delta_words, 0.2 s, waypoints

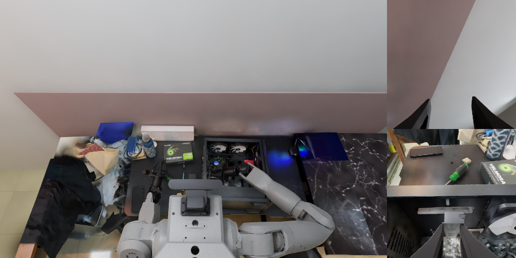R 105 1300 499, -90 44 4, 5 1 100, 18. L -196 1191 537, 23 -40 89, -36 -88 -31, 44. Camera 1492, -1 84 54, 100 1 0

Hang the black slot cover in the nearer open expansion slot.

R left 10 down 13 near 1 ccw 1 close 18 L right 0 open 1
